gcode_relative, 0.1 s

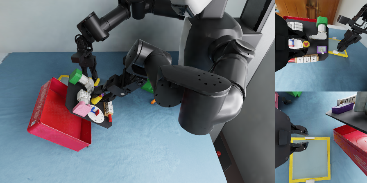R 581 -65 76, 3 18 -98, 99 -15 0, 27. L 488 166 181, 74 -17 -66, -67 -11 -73, 28. Camera 315 703 724, -1 -73 -68, -100 1 0

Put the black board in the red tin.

T1 G91 G1 X0.0 Y0.0 Z0.0 A0.0 B0.0 C0.0 S28.1
T2 G91 G1 X0.7 Y1.6 Z-0.8 A0.1 B-0.3 C-0.2 S0.0
